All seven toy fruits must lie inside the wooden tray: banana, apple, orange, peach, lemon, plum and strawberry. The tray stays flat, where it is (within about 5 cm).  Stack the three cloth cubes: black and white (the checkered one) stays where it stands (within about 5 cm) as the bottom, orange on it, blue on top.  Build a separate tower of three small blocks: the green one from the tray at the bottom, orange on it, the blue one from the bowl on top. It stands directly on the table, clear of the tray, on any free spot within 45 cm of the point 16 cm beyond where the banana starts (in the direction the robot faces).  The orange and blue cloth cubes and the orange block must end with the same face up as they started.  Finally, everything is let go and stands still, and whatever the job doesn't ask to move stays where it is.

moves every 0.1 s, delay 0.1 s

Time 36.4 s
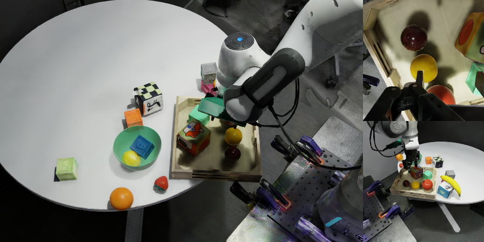C555 R534743419500600501409499541070e592592368

R467515541499509499500
R471515536499507499500
R472519535498508500505
R474521532498508500505
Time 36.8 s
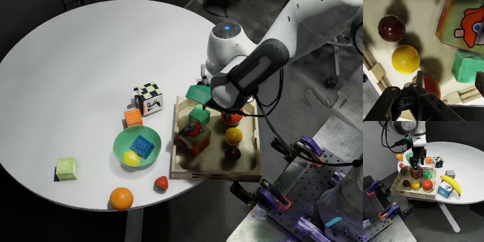C555 R527743428500600501412499548071e587595373

R476521530498508500500
R478521527499508499500
R480520522499507499500
R483519518499506500500
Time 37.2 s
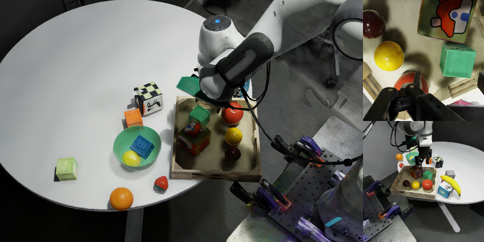C555 R522745436500600501416500554075e583598377

R486517513499504500500
R488518510499504500500
R490519509499504500500
R490520508499505500500
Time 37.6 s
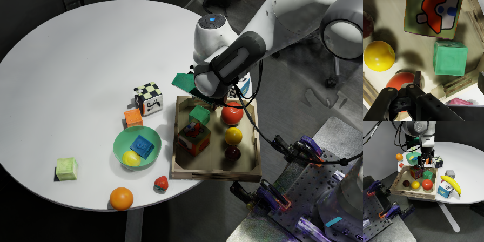C555 R520746439500600501418500557075e580600379

R491521508499506500500
R490522508499506500500
R491519507499504500500
R492517505
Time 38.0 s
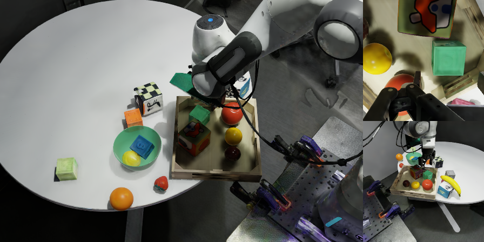C555 R519748440500600500420500561075e578602381

R492515504
R493513503
R493513503
R493513503
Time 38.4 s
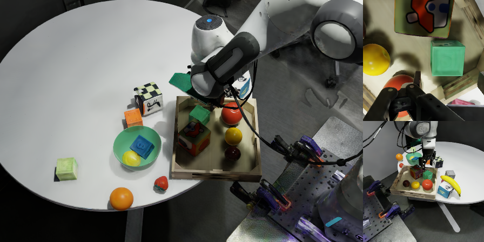C555 R518749441501600500421500561075e577603382

R494512503
R495510502
R496506501
R497502501
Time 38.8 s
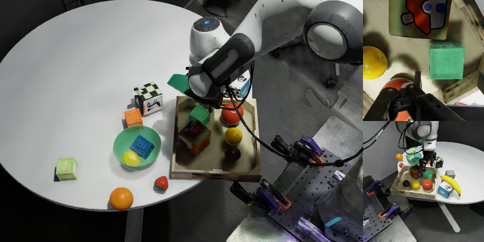C555 R517752441501600499422501562075e575605383

R498498500
R500497500
R501497500
R501497499
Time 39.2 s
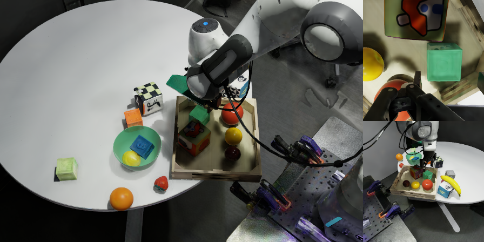C555 R516753441501600500422501562075e574605383

R502497499
R502498498
R502498498
R502498498
R502498498
R500509500500498500500
R498521501500496500500
R498531501500495500500
R498537501500496500500
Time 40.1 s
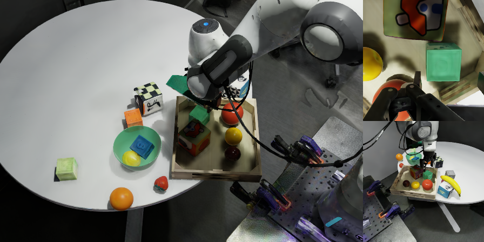C555 R516754442500600500421500561075e574606384

R497538501500497500500
R496534501
R495525502
R495521503
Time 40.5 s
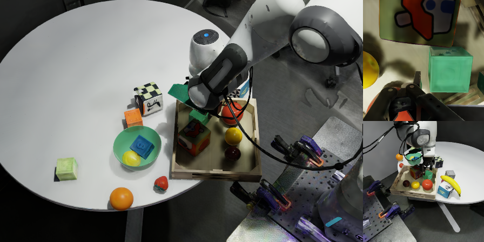C555 R517762441501600501420500560075e571610386

R494518504
R494517504
R495518503
R495518503
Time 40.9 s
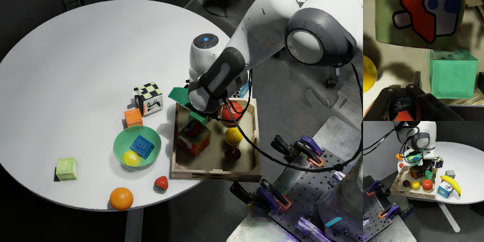C555 R517765441500600501420500560075e569612388

R495516503
R495515503
R495512503
R495511503
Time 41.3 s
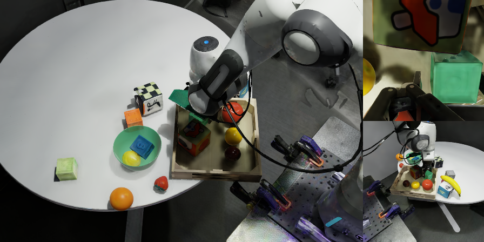C555 R518767440501600501420500560075e568613388

R495510503
R495510503
R495510503
R495510503
R496509503499498500460
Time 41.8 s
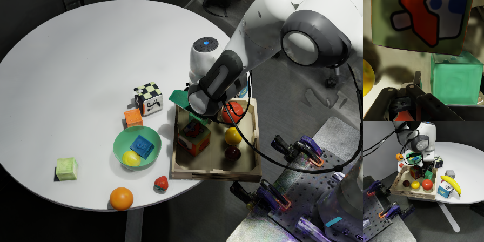C555 R517768440500600501420500560075e568614389

R498507502499499500460
R499504502499499500460
R500501501500500500460
R501499500500500500460
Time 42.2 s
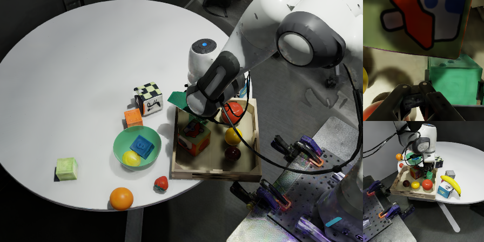C555 R516770441500600500419500558050e567616390

R501499499500500500460
R501499499500500500460
R501499499500500500460
hold
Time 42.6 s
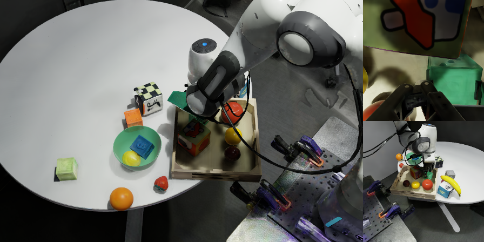C555 R516770441500600500419500558048e567615390

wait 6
R505488496500499500490
R509477493500498500490
R507461496500490500490
R507446499500483500490
R505440506499478499490
R504440513499475498490
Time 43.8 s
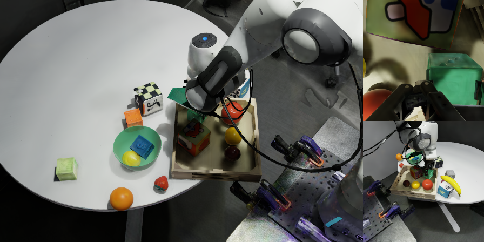C555 R515764443498600501413498550048e569613389

R502451523499474498490
R497463531500475497490
R497476529500480497490
R494488532500482497490
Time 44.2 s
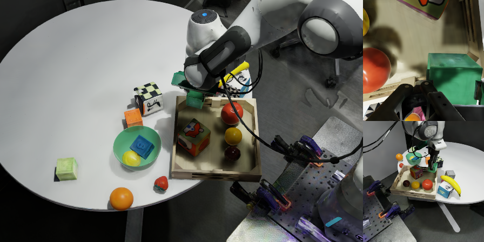C555 R513751451498600501404497528048e575608389

R490497535499482497490
R487502540499482497490
R489504533499486497490
R488507535500487497490
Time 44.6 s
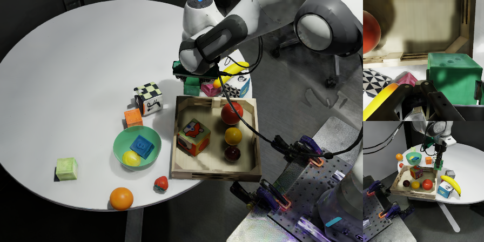C555 R510748461497600500401497511048e575611393

R487508537500486496490
R484509541500484496490
R487507536500487497490
R487513537500485497490
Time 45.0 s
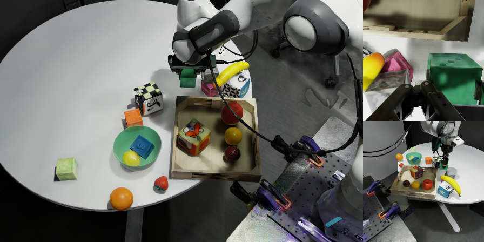C555 R505751472497600500400497497048e573618399

R487518537500483497490
R488519535500482497490
R488526531500481497490
R490529526500481497490
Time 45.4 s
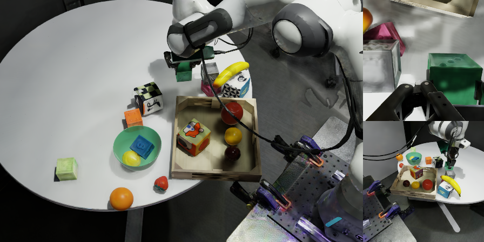C555 R502755482497600500402497481048e571628405

R492528520500483496490
R494526514500485496490
R496521509501488497490
R497516505501490497490
